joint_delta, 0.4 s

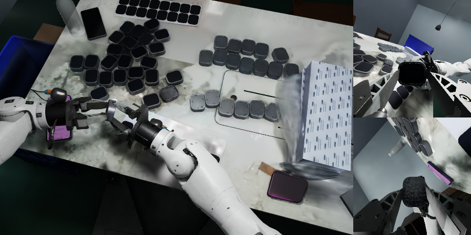R joints -73 -78 38 -76 149 23 -4, 417 204 128, 41 91 1, -58 27 -77, 49. L joints 72 -37 -52 -61 -66 4 -77, 415 214 133, 29 -95 -8, -80 -29 52, 60. Camera 111 -39 835, 41 7 -91, 16 -99 0

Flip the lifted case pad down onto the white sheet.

R500500498502499501499488 L499500500498498501501514
